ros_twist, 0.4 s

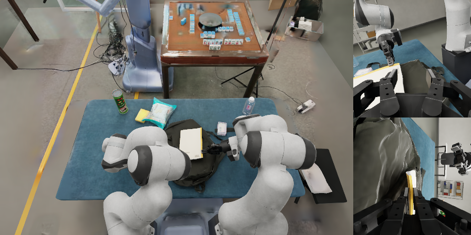R 395 -136 103, -5 91 -41, 3 41 91, 7. L 332 91 178, -15 -95 -26, -95 22 -24, 49. Camera -80 41 1226, 54 -1 -84, -3 -100 0

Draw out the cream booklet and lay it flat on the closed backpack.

right_twist: {linear: {x: -0.001, y: 0.000, z: -0.029}, angular: {x: -0.17, y: 0.00, z: 0.01}}
right_gripper: {position: 0.000}
left_twist: {linear: {x: -0.001, y: -0.002, z: 0.000}, angular: {x: 0.00, y: 0.00, z: -0.01}}
left_gripper: {position: 0.049}
